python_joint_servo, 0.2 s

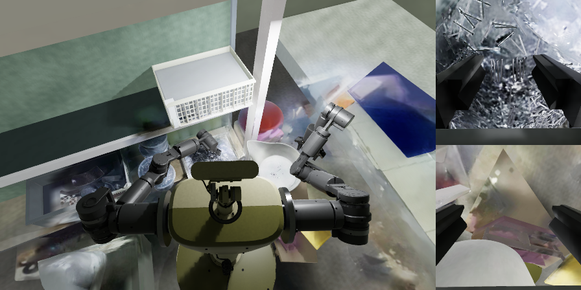R joints -55 95 119 -111 -35 138 -5, 394 -429 280, -6 -2 -100, -69 -73 6, 78. L joints 25 111 21 -22 -85 51 -24, 543 64 56, 23 -11 -97, -44 -90 0, 50. Camera -185 8 1387, 50 1 -86, -1 -100 -2
right.servo_j([-0.955, 1.656, 2.078, -1.933, -0.606, 2.415, -0.084])
right.gripper.move(0.078)
left.servo_j([0.432, 1.929, 0.373, -0.391, -1.479, 0.882, -0.423])
left.gripper.move(0.050)

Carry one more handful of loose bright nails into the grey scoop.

left.servo_j([0.425, 1.917, 0.365, -0.406, -1.473, 0.884, -0.427])
